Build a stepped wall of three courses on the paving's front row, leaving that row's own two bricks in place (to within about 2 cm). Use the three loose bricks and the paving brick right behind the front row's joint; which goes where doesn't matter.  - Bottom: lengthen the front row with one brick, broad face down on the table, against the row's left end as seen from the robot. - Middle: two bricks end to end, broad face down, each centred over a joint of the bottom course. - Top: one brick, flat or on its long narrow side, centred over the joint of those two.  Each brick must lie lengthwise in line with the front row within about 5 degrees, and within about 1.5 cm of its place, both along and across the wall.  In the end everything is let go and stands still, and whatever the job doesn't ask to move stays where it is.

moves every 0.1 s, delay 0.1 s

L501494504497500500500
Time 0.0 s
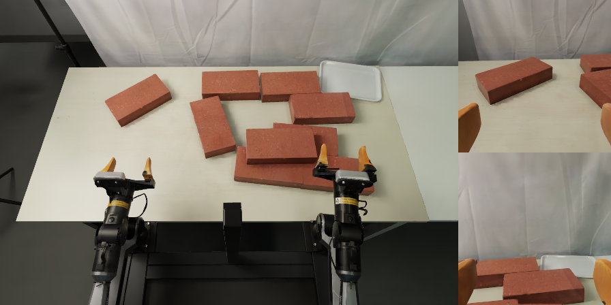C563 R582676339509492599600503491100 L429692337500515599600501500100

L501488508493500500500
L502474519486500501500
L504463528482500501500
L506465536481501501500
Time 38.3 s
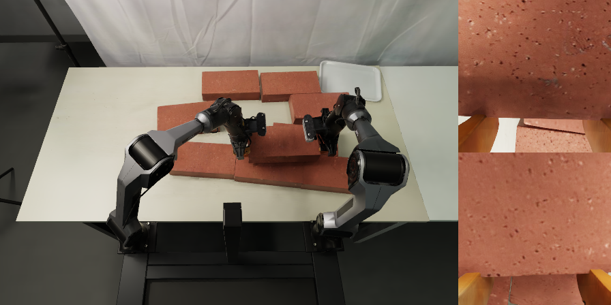C563 R581714365494600507498493600071 L517717363527596506503505400070

R516502463499506502500 L543488476503508494500
R516503463499506502500 L543490475503508494500
R515503465500505502500 L542490476503507494500
R512503468500505502500 L539491477503507494500
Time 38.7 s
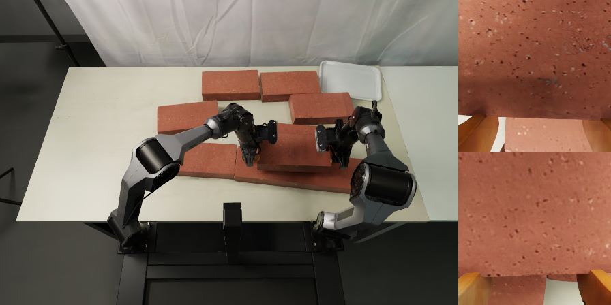C563 R590714354494600507505493600071 L526716357527596504496505400070

R506503477500503502500 L533490483503505494500
R502507483500502502500 L529494487503504494500
R500510486500502502500 L527497489503504494500
R499511487500502502500 L526498489503504494500
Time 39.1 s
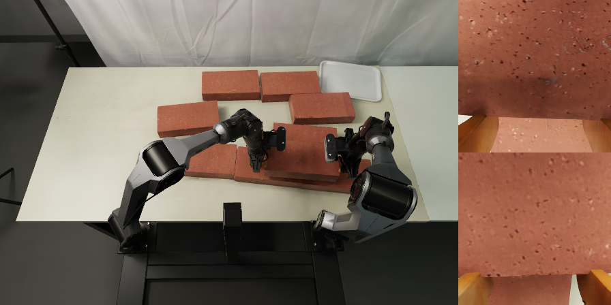C563 R595715346495600507509494599071 L531717352527596503492505400070

R497508491 L523496493503503494500
R494509495 L521496496504502493500
R493509498 L519497498504501493500
R492511499 L519499498504501493500
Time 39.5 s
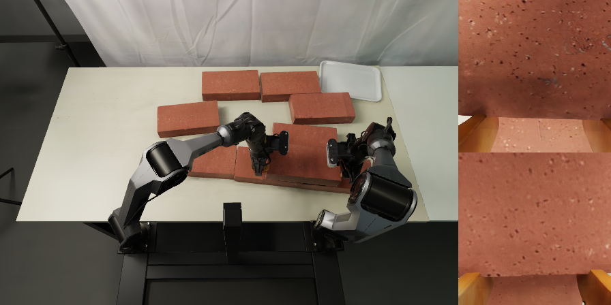C563 R596717344495600507511494599071 L533719350527596502490505401070

R491512498 L518501497503501494500
R491513497499500503500 L517502497503502494500
R491513497499500503500 L517501497503502494500
R490510497499501503500 L517498497503502494500
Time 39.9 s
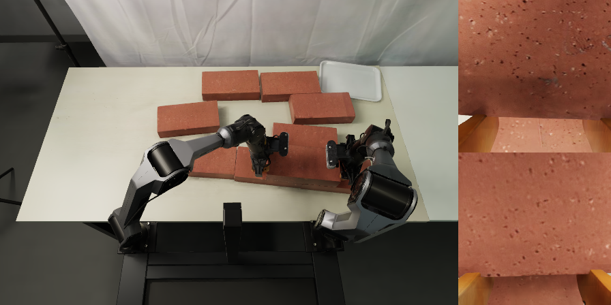C563 R597719344496600508510492599071 L533722351527596503490506401070

R490507497499501503500 L517496497503502494500
R490506497498501503500 L517495497503502494500
R490505497498501503500 L517495497502502494500
R490505497499500503500 L517495497502501494500
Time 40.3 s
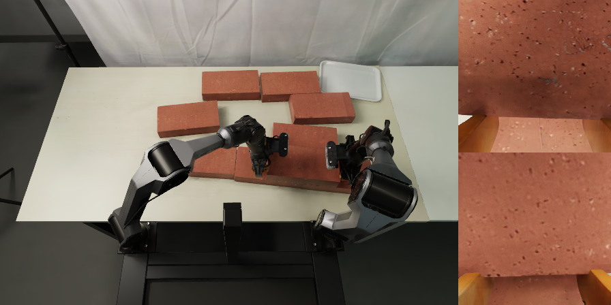C563 R597720344496600508510492599071 L533722351527596503490506401070

R490505497499500503500 L517494497503502494500
R490505496499500503500 L517494497503502494500
R490505497499501503500 L517494497503502494500
R492504497499501503500 L514495497502501494500
R494504497 L511496498502501495500
R498502498499500501500 L505498499502501497500
R503501498500500500500 L499499500501501499500
R508499498 L493498500
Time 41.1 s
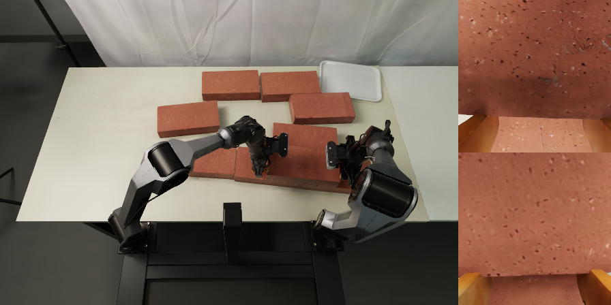C563 R597721344495600508511492599071 L533722351528596503490506401070

R513497498500501500500 L487497501
R516497508 L487485504502501497500
R517498517 L488473510504501494500
R516500529501500500491 L495467517505501491500
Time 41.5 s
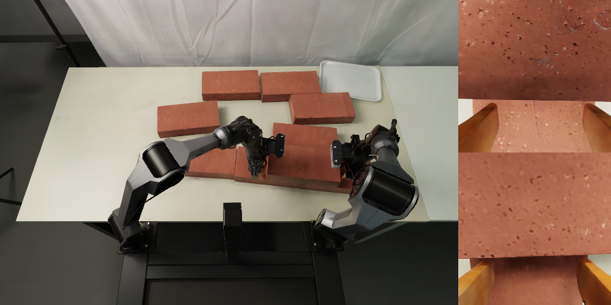C563 R601720346495600509512492599071 L530721350529596503490506401070

R514501536501499500491 L500467522505501489500
R511502537501499500495 L503472523504501489500
R510502539502499499494 L507478530504501488491
R509502540502499499494 L510482537504501487491
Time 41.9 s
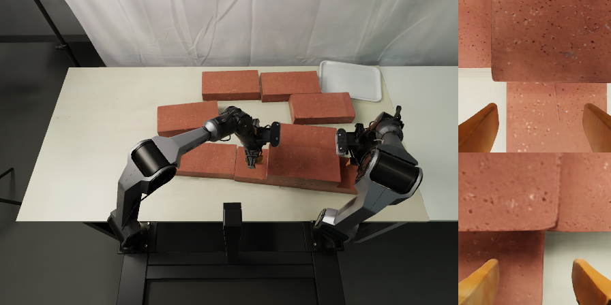C563 R606720357495599510511491599061 L529712356538592506490510401068

R508502538503499500500 L510486539504501488495
R509502539503500500494 L510494541504501489494
R509502540504500499494 L510499542503502489494
R508502539504500499500 L510501540503502489500
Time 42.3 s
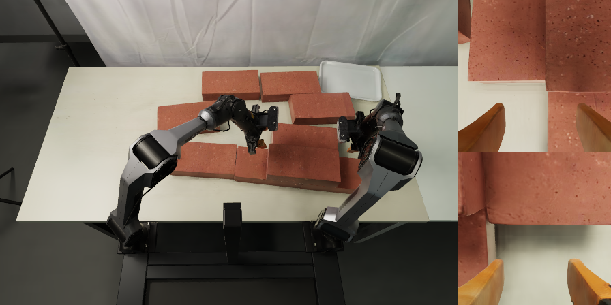C563 R610721370496599513509488599053 L532709368549587508491515401058

R504501525 L509509538502502491500
R501500512 L508515534502502493500
R499500504 L507516527502502495500
R498500502 L504517519501501497495
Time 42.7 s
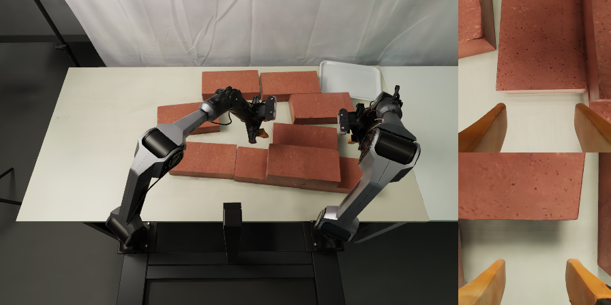C563 R612722378496599515509485599052 L535713379557582508490516402056

R498499502 L503516513500500498495
R498499502 L502514510500500499500
R498500502 L501512509
L501510508500500500500
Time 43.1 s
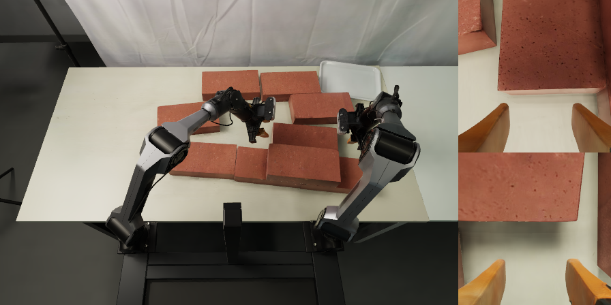C563 R611722378496599515509485599052 L536719382558581506490514402052

L501508508
L500507508
L499507506
L500507506500500500500
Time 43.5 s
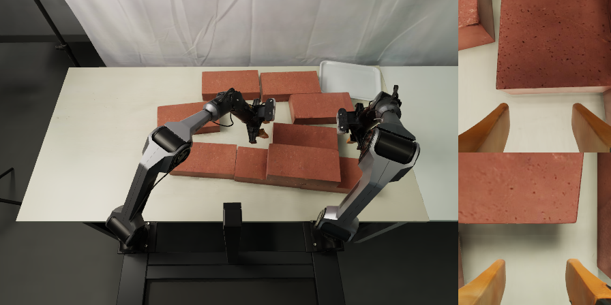C563 R611722378496599515509485598052 L536722383558581505490514401052

L500505506
L500503505
L499501504
L499499504
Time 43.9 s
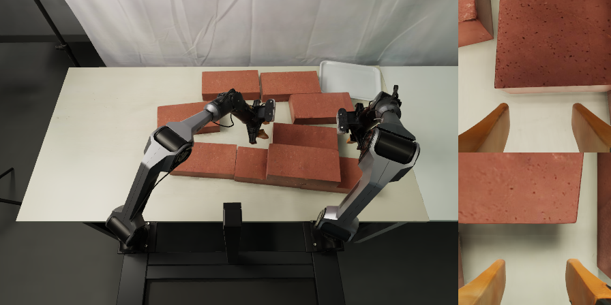C563 R611722378496599515509485598052 L536724384558582505490513401052

L499499504
L499499503
hold
hold
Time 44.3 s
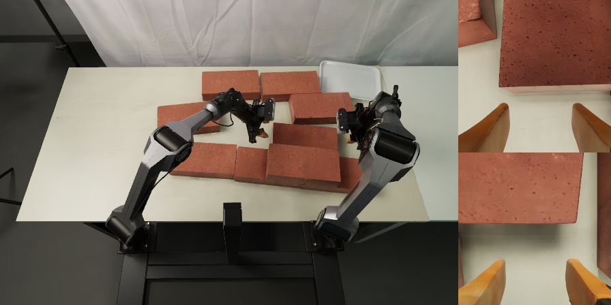C563 R611722378496599515509485598052 L536724385558581505490514401052

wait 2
R499505500 L501506500
R498511500 L502511500
R495524501 L505523501
R493534502 L508533502
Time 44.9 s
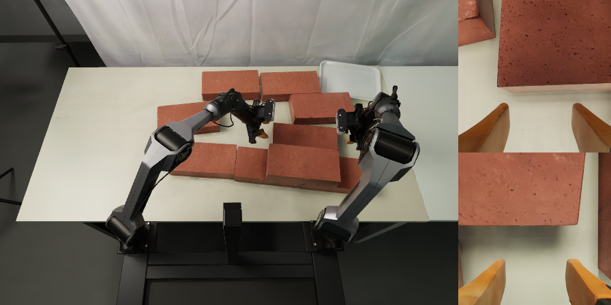C563 R610723378496599515509485598052 L536726385558581505489514402052

R489533502499501501500 L512531499500501499500
R487526502 L515523497
R485515502499501501500 L519508493
R484508501499500502500 L522497492501501497500
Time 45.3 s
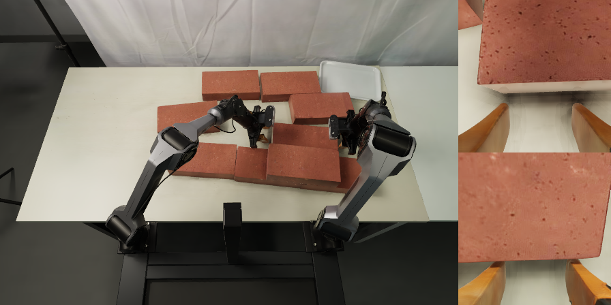C563 R607732378495599514510486599052 L538736386558581504489513401052

R484505500 L522493492501501497500
R485504499 L520493493
R486500500 L518489492
R486495500 L516485491
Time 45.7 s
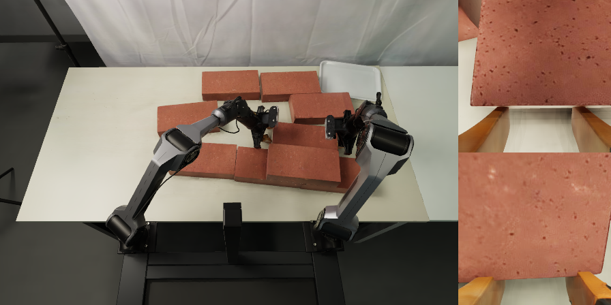C563 R605733379496599515511485598052 L541736386559581505489514401052

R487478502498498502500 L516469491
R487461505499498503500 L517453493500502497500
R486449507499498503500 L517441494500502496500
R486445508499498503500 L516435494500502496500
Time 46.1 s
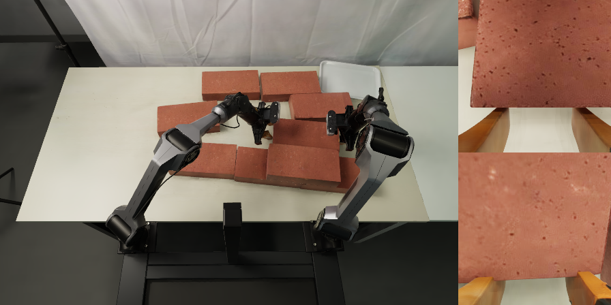C563 R605726381496599516511484598052 L542730388558581505489513401052

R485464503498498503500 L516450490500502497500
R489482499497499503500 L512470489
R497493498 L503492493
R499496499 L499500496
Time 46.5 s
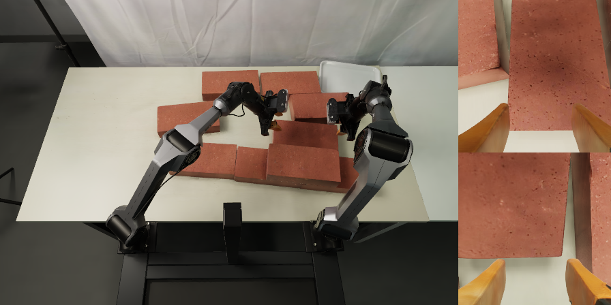C563 R601715383493599515509486599052 L547715387562578504488514402052

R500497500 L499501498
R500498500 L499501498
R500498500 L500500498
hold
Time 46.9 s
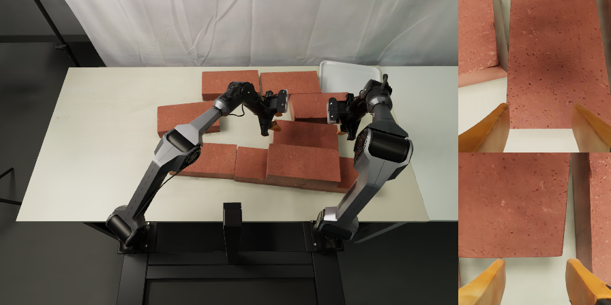C563 R601715383493599514509487599052 L547715387561579504488514402052

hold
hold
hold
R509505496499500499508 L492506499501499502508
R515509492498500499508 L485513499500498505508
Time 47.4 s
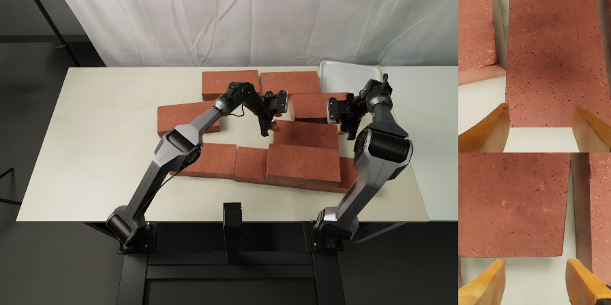C563 R601714383493599514509487599053 L546715386560580503488513402054

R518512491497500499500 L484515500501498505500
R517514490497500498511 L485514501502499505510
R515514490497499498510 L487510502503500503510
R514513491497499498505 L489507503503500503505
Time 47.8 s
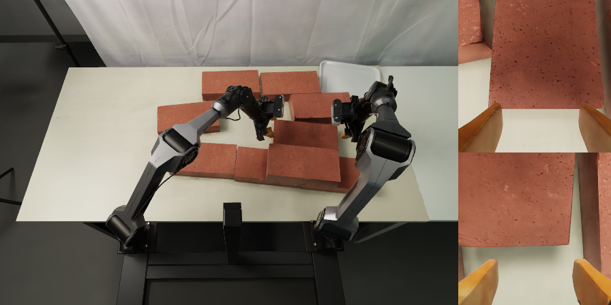C563 R605716381493599512512489599066 L542720384555583503489511401066

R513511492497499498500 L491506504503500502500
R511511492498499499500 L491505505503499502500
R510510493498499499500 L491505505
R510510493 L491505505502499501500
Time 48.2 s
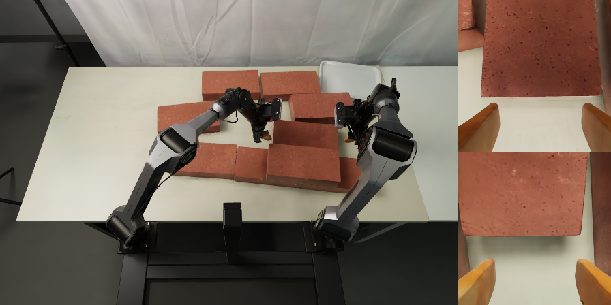C563 R608718379494599510512491599069 L539722383552585504489512401068

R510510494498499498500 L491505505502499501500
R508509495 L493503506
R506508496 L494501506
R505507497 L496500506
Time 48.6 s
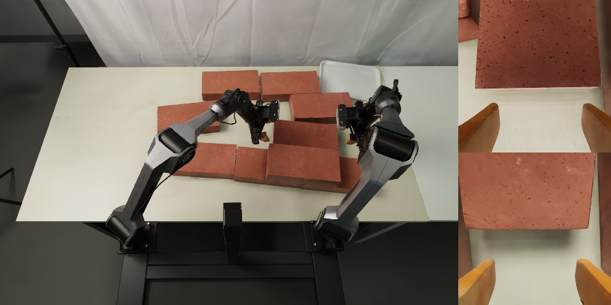C563 R610719378494599509512492599069 L537724383551586504489511401068

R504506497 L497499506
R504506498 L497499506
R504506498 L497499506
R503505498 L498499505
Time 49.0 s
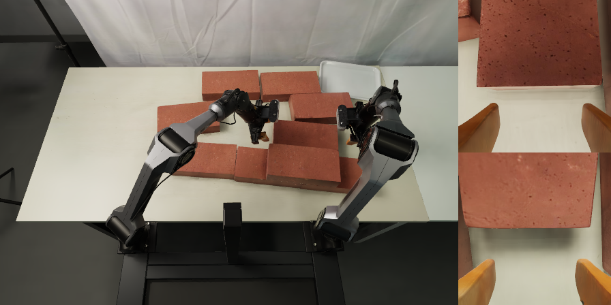C563 R610720377494599508512492599069 L537724383551586505489512401068

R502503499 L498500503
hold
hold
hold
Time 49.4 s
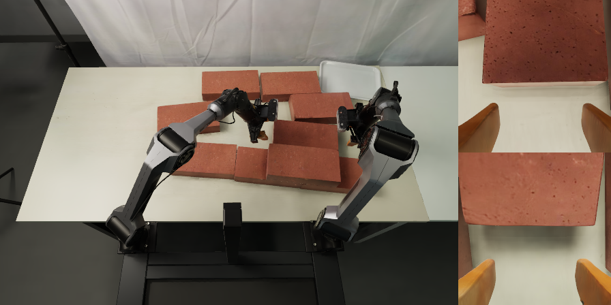C563 R611721377495600508511493599069 L536724384551586506489513401068

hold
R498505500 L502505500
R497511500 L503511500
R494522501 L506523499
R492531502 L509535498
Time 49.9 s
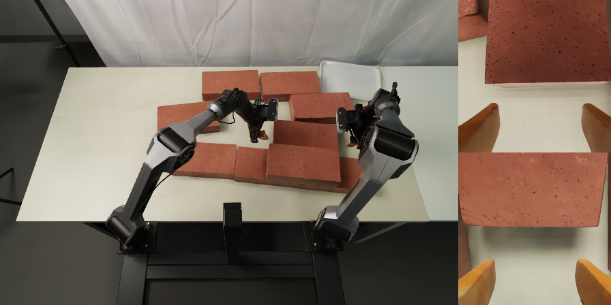C563 R611723377495600508511493599069 L536724385552585507490515402068

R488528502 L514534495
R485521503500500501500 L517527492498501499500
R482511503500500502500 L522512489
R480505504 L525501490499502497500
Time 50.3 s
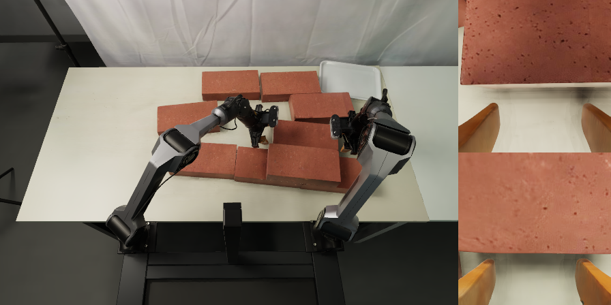C563 R608732376495600507509494599069 L538734385550586507489514402068

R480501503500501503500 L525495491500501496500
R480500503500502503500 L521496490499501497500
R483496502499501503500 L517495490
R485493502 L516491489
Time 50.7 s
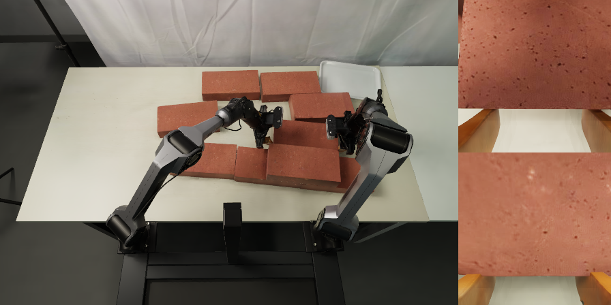C563 R606733377495600507510493599069 L542734385552585507489515402068

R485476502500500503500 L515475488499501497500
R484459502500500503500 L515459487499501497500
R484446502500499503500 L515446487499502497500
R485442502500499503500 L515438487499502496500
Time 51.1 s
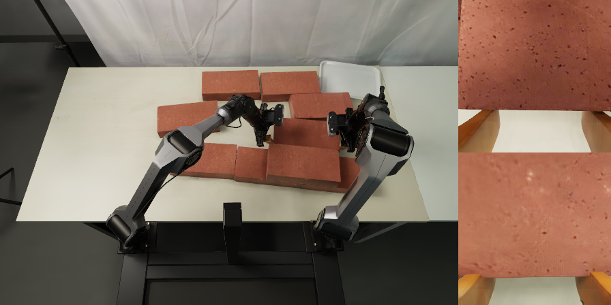C563 R605726377495600508511493599069 L542729385551586507489514402068

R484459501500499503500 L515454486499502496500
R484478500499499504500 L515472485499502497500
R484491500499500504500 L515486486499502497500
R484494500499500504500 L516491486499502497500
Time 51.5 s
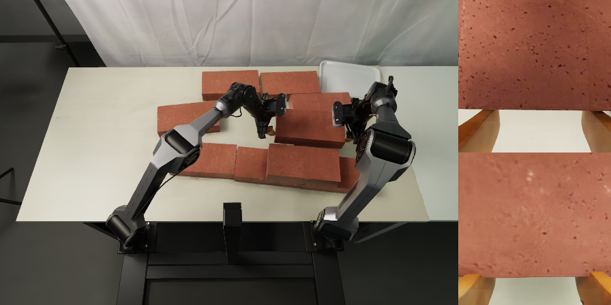C563 R605715378495600509510492599069 L542717385551586507490515402068

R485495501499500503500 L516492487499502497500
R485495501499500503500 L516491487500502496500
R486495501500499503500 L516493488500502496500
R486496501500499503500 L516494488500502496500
